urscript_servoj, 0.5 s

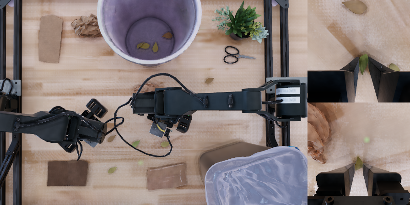R joints 0 120 79 -42 -19 -66, -56 -52 12, -32 13 -94, -38 -92 0, 14. L joints -13 96 48 -36 4 28, -74 186 12, -9 -10 -99, -76 65 0, 15. Camera -12 -25 856, 2 -1 -100, -1 -100 1
servoj([-0.0004, 2.0956, 1.3848, -0.7254, -0.3263, -1.1511]) # right
rq_move(209) # right
servoj([-0.2267, 1.6723, 0.8431, -0.6230, 0.0702, 0.4847]) # left
rq_move(207) # left

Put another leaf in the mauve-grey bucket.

servoj([-0.0004, 2.0436, 1.4772, -0.8817, -0.3238, -1.1515]) # right
rq_move(255) # right
servoj([-0.1819, 1.5840, 0.9315, -0.8025, 0.0760, 0.5270]) # left
rq_move(255) # left
